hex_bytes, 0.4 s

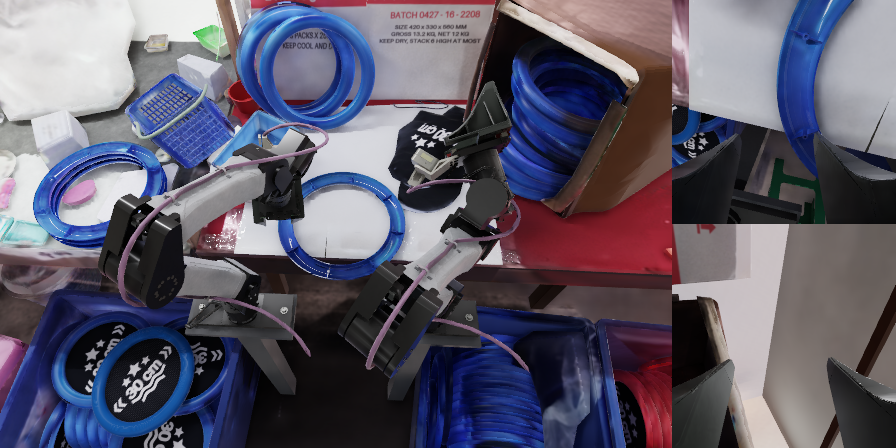R 230 497 556, -24 -40 88, -22 -87 -45, 70. L -158 780 510, -17 90 40, 98 12 15, 55. Camera 872, -3 84 53, 100 4 0

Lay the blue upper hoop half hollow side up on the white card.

80080080080080080030D81B8107D57F08117FD5CB
